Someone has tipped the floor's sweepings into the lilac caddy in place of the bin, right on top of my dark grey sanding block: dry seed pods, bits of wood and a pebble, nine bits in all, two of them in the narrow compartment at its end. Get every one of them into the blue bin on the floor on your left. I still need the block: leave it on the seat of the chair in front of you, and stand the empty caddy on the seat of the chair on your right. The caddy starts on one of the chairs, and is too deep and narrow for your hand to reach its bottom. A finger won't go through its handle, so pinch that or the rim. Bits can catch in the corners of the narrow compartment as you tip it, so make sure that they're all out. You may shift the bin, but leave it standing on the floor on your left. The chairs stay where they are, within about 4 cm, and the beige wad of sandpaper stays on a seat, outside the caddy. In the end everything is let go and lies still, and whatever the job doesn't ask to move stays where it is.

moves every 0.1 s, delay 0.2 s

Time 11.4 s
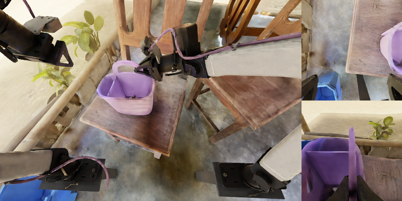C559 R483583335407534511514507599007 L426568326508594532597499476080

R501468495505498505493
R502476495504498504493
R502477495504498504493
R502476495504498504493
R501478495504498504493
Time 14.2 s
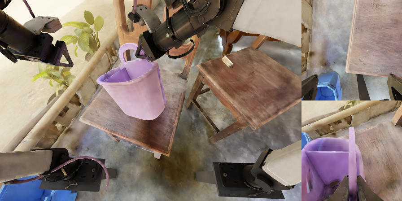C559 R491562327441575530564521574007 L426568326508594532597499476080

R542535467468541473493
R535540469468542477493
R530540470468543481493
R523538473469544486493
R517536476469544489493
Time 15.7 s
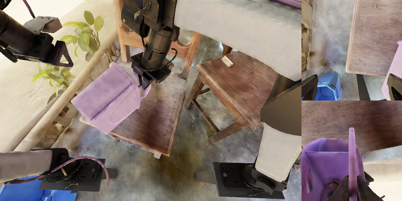C559 R490585313468594486566512426007 L426568326508594532597499476080

R513529499478502514493
R525532498479500512493
R526525494482498512493
R521515491485496513493
R514506487487495514493
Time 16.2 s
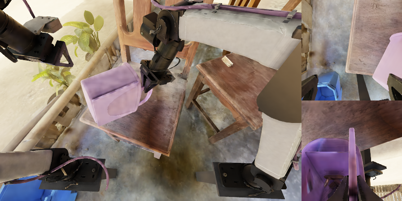C559 R495598318453584472554502416007 L426568326508594532597499476080

R510502485487495514493
R509502483487495513493
R510503483486495513493
R510504483485495512493
R510506482484495511493
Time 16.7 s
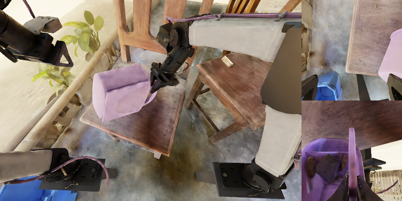C559 R498601321442574467554505416007 L426568326508594532597499476080

R508509480483496511493
R508513478481496510493
R506512477480496512493
R504508477479496514493
R503503474476497516493
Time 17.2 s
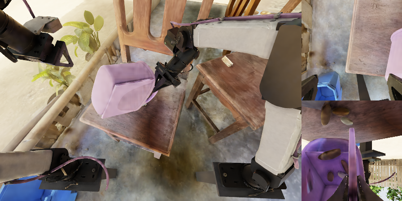C559 R500602322433563461555508417007 L426568326508594532597499476080

R503499472474497517493
R504499474475498514493
R504499478477499510493
R505498481481500506493
R505496482483500504493
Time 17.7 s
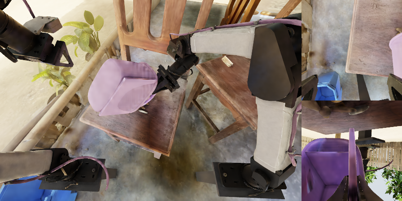C559 R499604320424545452556508418007 L426568326508594532597499476080

R505496483485500502493
R506497483485500501493
R506498484485500500493
R506499484485500500493
R506499485486500499493
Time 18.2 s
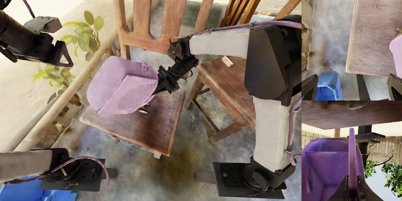C559 R498603319423541451556508418007 L426568326508594532597499476080

R505498487489500498493
R505497489491500498493
R504498491493500498493
R503500493495500497493
R503501495497500498493
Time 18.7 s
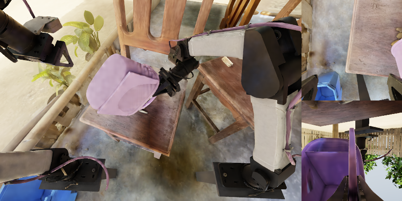C559 R499602317422535448556501417007 L426568326508594532597499476080

R502502497
R501501499
hold
hold
hold
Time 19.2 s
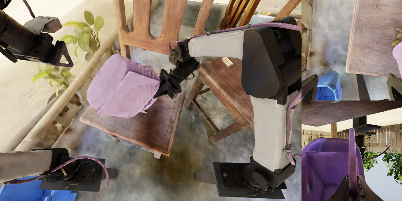C559 R500602315423534446556498417007 L426568326508594532597499476080

R510500503508498497493
R519500505516496495493
R537493509528496492493
R550483512538495490493
R563470516547495488493
R569465521552495486493
R574472519552496481493
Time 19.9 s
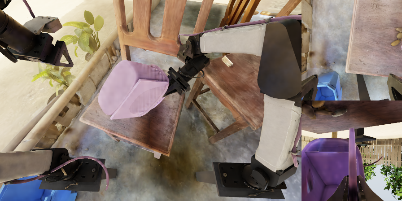C559 R513599318426552457558514419007 L426568326508594532597499476080

R577479519550498477493
R580483518548499472493
R582483520547500470493
R584480521546502466493
R586477521544503464493
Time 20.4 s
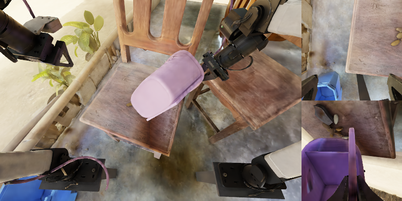C559 R542587322441580496563543436007 L426568326508594532597499476080

R587472523543506461493
R588467526543508460493
R587460531544512459493 L508506502499499501500
R587453536545516459493 L516512505499499503500
R587444543546520459493 L538525505496504504500
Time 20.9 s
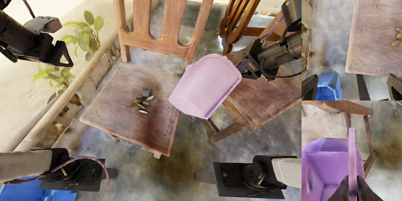C559 R571578323475589539577543452007 L426569326508594532597499477080

R588435547548524460493 L554535507495507505500
R590430549549527459493 L569546505492512506500
R592426547549530457493 L576555505489513506500
R592435539543532455493 L579558504488515507500
R592442530537535454493 L580558503488515508500
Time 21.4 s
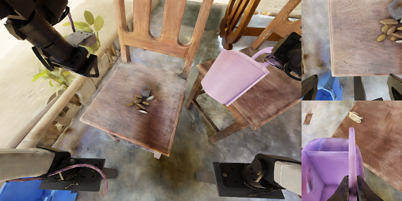C559 R598570333518568571583529452007 L451582324509598519590500457080

R582461519527534459493 L573553502489514508500
R573477509518532463493 L569546504491513507500
R555482501514526472493 L554532508496509505500
R543481498512521479493 L542523508498506504500
R531466499515517484493 L523512505499502502500
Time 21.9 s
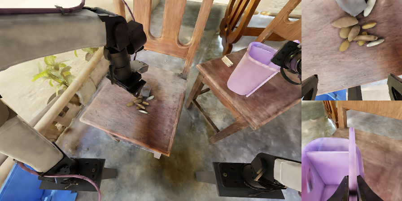C559 R621579339557547568576500436007 L481604323502600499577498436080

R524462500516514487493 L510506504
R520462499516513489493 L502503502
R518462499516512491493 L501503502
R517462499516512492493 L501503502
R517462499516511492493 L501503502
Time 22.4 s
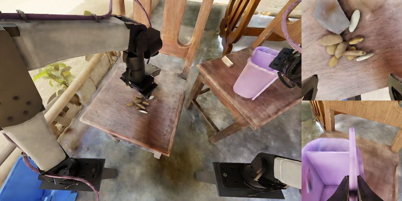C559 R625580339563543565574495433007 L486607323501600499575498434080

R516464499515511492493 L501503502
R514467500514509493493 L500502501
R511471500512508494493 L499502501
R508477500510505496493
R505482501508503497493
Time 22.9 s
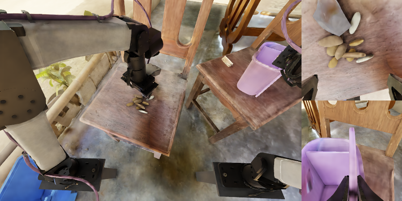C559 R628575339569535563569496428007 L487608324501600499576498435080

R502487501506501498493
R501491501504500499493
R500495501
R499497500
hold
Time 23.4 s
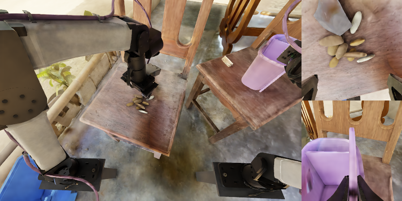C559 R629571339572529563566499425007 L486608324500600499576499435080

hold
hold
R499502501
R499502501
R499502501
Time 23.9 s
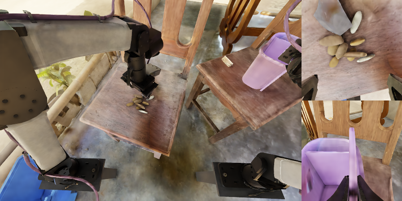C559 R629570339572528564566500425007 L486608324500600498576499435080

R499502501
R499502501
R499502501
R500502500
hold
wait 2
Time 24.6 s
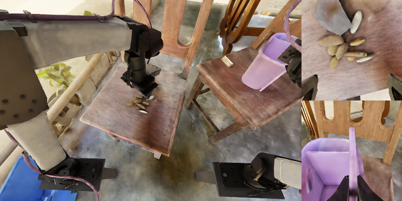C559 R629570339571529564567499426007 L486608324500600498576499435080

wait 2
R500503502502501499505 L502502501501512500500
R501506503505501499500 L504504502502524499500
R501515503504501499500 L504509500503535499500
R501525502 L505514498503542499500
R500530501 L503520493502547500500
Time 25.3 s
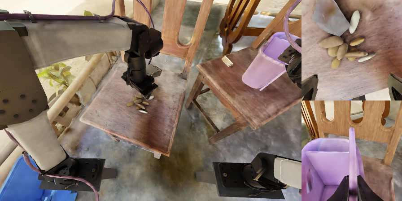C559 R629571340572526565567501426007 L487608325500600499565499424080

R500528500500501500500 L503521492502550500500
R500525499500501500500 L503520492502551499500
R499523498499501500500 L504518493502551499500
R499517498 L504518493502550499500
R499512498 L503518492502549499500
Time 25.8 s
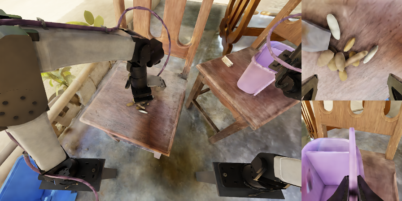C559 R629581339571529564567499426007 L487616322499600499514499401080

R500507498501501500537 L502518491501542499500
R500505498501501500537 L502516492501535499500
R493512483495504501525 L504516495501524498500
R486520468488506503505 L504518496501516498500
R473511455488506502507 L503522497501509498500
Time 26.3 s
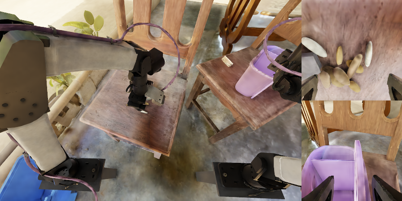C559 R629580340572526564566501425045 L487622320499600501468500405080

R463502451489505501505 L501526496500506499500
R462496460493501501500 L498527494498504500500
R467496470495499501500 L496525492497503501500
R482511479492500500500 L497520492498502501500
R493520487490502500500 L498516493
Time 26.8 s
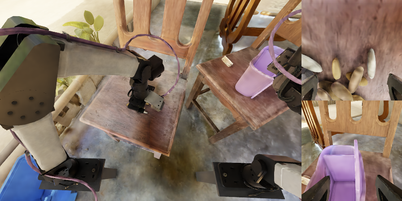C559 R615569328571522566567506426052 L487629319499600500461500408080

R500524491489503500500 L499512494
R501524493489502500500 L499510495
R500522494490501500500 L499508494
R499521495490501500500 L499507494
R499519496492501500500 L498507493
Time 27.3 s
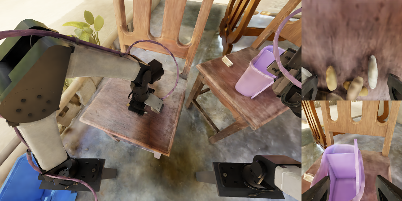C559 R613569326572524565567505425052 L487632319499600501461500408080

R499515497494500500500 L498507493
R500508497497500500500 L498506494498501500495
L498504495498501500495
R500498500 L498504495498501500490
R500497500 L498504496499501500490
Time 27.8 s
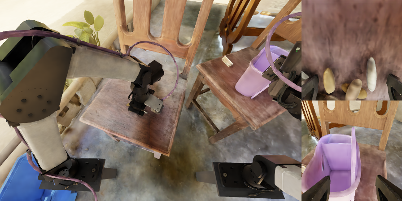C559 R613575324572529563566499425052 L487632319499600500461500408076

R500497500 L498504496499500500490
R500497500 L498504496499500500490
R500497500 L499504497499500500490
R500498500 L499501497499500500490
L499501497499500500490
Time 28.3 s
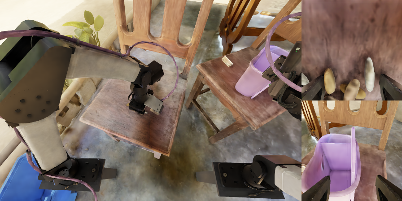C559 R613574324572529563566499425052 L487632318499600500460500408058

L498501497499500501490
L499501498499500500490
L499501499499500500490
L499501499499500500490
L499501499499500500490
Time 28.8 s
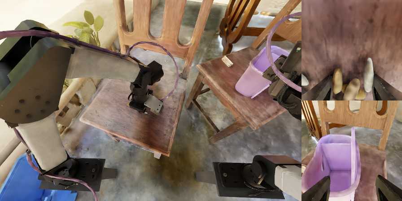C559 R613574324572529563566499425052 L487632318500600500460500408040

L499501499499500500490
L499501499499500500490
L499501499499500500490
L499501499499500500490
L499501499499500500490
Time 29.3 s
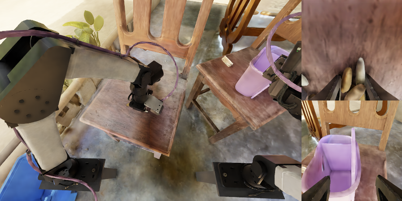C559 R613574324572528563566499425052 L487632318500600500460500408022

L500501499499500500490
L500501499499500500491
L500501498499500500495
L500501499499500500495
L496493495498500502495
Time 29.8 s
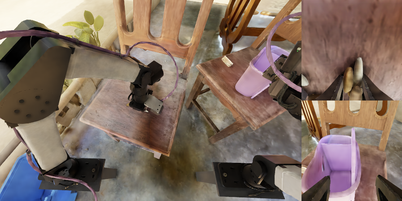C559 R613574324572528563566499425052 L487633318500600500460500408019

L492484491496500504505
L496476495498500502500
L501469500500500500500
L507470507503499497500
L509473509504499495500
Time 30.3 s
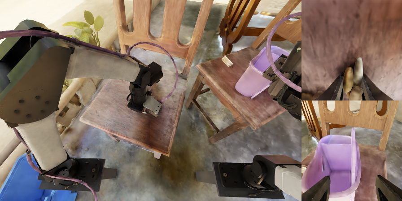C559 R613574324572528563566499425052 L485632315495600495460494409019

L507477507504499496500
L507478506504500496500
L507478507504500496500
L507478508504499496500
L507481507504499496500
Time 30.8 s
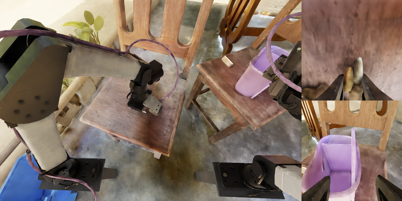C559 R613574324572528563566499425052 L485630316495600495460494409019

L505488504503500497500
L501497500
hold
L499502499
L499502499
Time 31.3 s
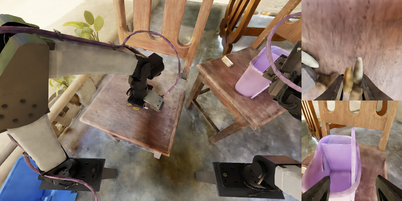C559 R613574324572528563566499425052 L487624318499600499460499408019

L499502499
L499502499
L500502499
L500502499
L499502499
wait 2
L496494499499499501500
L493485498498498502500
L484481506499494501500
L477478515501491499500
L464479525503485498500
L456484527502482499500
L459491520501485500500
L466496512499488501500
